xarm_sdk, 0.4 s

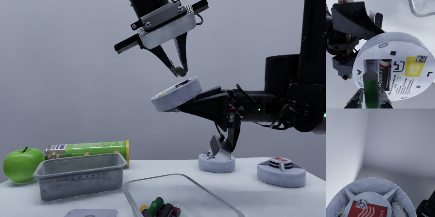R 344 -58 174, 9 100 3, -98 9 -19, 44. L 337 -48 244, 31 -41 -86, 2 90 -43, 13. Camera -46 -30 183, 100 3 -4, 3 -100 -2
right.set_servo_cartesian([344.3, -57.9, 174.5, -81.6, 78.7, 3.1])
right.set_gripper_position(424)
left.set_servo_cartesian([336.6, -48.1, 243.7, -153.5, 16.5, -172.9])
left.set_gripper_position(130)

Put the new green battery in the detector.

right.set_gripper_position(0)
left.set_servo_cartesian([339.5, -53.1, 234.7, -152.9, 16.9, -172.8])
left.set_gripper_position(0)
